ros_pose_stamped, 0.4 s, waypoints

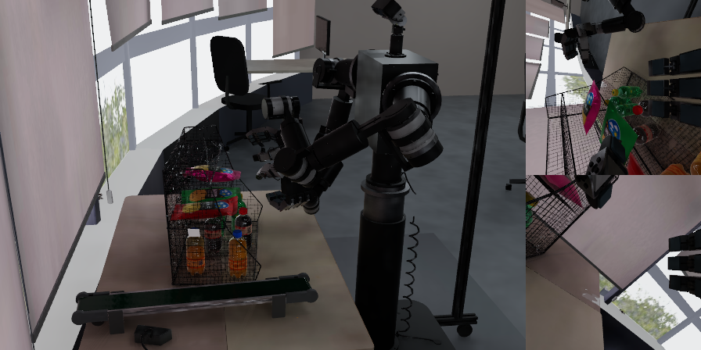R 347 -458 256, 93 4 -36, -5 100 -2, 114, tips -112 -41 144, -161 -173 131, -136 -195 131, -109 -214 123. L 351 -7 295, 53 -84 -11, -57 -25 -79, 67, tips -113 58 136, -125 133 135, -101 153 135, -76 171 128. Camera 551 1839 1002, -10 -93 -34, -99 10 0
right_pose: {position: {x: 0.3472, y: -0.4583, z: 0.2564}, orientation: {x: -0.029, y: 0.825, z: 0.006, w: 0.564}}
right_gripper: {position: 0.1140}
right_thumb: {thumb_x: -0.1117, thumb_y: -0.0405, thumb_z: 0.1443}
right_index: {index_x: -0.1609, index_y: -0.1730, index_z: 0.1310}
right_middle: {middle_x: -0.1360, middle_y: -0.1954, middle_z: 0.1306}
right_ring: {ring_x: -0.1092, ring_y: -0.2140, ring_z: 0.1229}
left_pose: {position: {x: 0.3506, y: -0.0073, z: 0.2953}, orientation: {x: 0.427, y: -0.612, z: 0.665, w: 0.033}}
left_gripper: {position: 0.0668}
left_thumb: {thumb_x: -0.1125, thumb_y: 0.0578, thumb_z: 0.1361}
left_index: {index_x: -0.1250, index_y: 0.1328, index_z: 0.1353}
left_middle: {middle_x: -0.1007, middle_y: 0.1530, middle_z: 0.1353}
left_ring: {ring_x: -0.0761, ring_y: 0.1713, ring_z: 0.1276}

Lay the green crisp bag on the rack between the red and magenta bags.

right_pose: {position: {x: 0.3471, y: -0.4585, z: 0.2558}, orientation: {x: -0.029, y: 0.826, z: 0.005, w: 0.563}}
right_thumb: {thumb_x: -0.1118, thumb_y: -0.0404, thumb_z: 0.1443}
right_middle: {middle_x: -0.1361, middle_y: -0.1955, middle_z: 0.1306}
right_ring: {ring_x: -0.1092, ring_y: -0.2141, ring_z: 0.1229}
left_pose: {position: {x: 0.3494, y: -0.0053, z: 0.2959}, orientation: {x: 0.426, y: -0.614, z: 0.664, w: 0.031}}
left_gripper: {position: 0.0664}
left_thumb: {thumb_x: -0.1128, thumb_y: 0.0586, thumb_z: 0.1356}
left_index: {index_x: -0.1248, index_y: 0.1326, index_z: 0.1353}
left_middle: {middle_x: -0.1006, middle_y: 0.1529, middle_z: 0.1352}
left_ring: {ring_x: -0.0758, ring_y: 0.1710, ring_z: 0.1276}
